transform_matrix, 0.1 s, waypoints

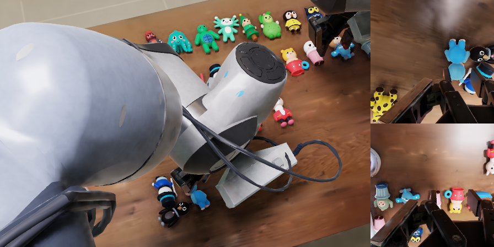R 461 -392 124, 0 1 -100, -7 100 1, 48. L 303 -70 49, 2 22 -98, -37 91 19, 33. Camera -20 44 864, 47 -14 -87, -28 -96 0
right matrix: -0.998 -0.067 0.005 0.461 -0.067 0.998 0.015 -0.392 -0.006 0.014 -1.000 0.124; gripper: 0.048
left matrix: -0.927 -0.373 0.018 0.303 -0.361 0.907 0.217 -0.070 -0.098 0.194 -0.976 0.049; gripper: 0.033

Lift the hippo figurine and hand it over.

right matrix: -0.998 -0.066 -0.001 0.464 -0.066 0.998 0.005 -0.403 0.001 0.005 -1.000 0.122; gripper: 0.049
left matrix: -0.925 -0.379 0.029 0.309 -0.364 0.905 0.222 -0.064 -0.111 0.195 -0.975 0.041
